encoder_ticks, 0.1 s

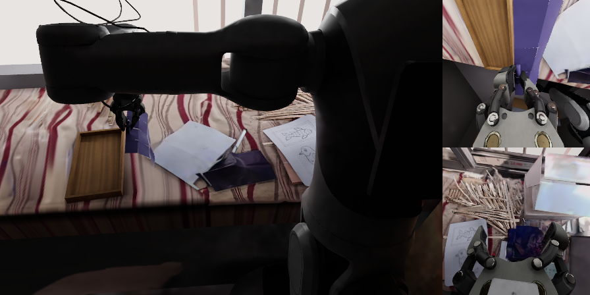R joints -89 -78 92 -126 -76 -3 64, 455 -238 215, 79 13 -59, 17 -99 0, 121. L joints 175 -1 -161 -97 6 15 -68, 293 564 168, -2 19 -98, 12 -97 -19, 9. Camera -444 343 795, 71 -5 -71, -7 -100 0
1038,1160,3093,612,1183,2013,2780,121,4042,2039,215,943,2119,2221,1271,9

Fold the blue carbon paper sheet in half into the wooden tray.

1038,1160,3093,612,1183,2013,2780,121,4043,2045,219,1000,2138,2179,1276,0
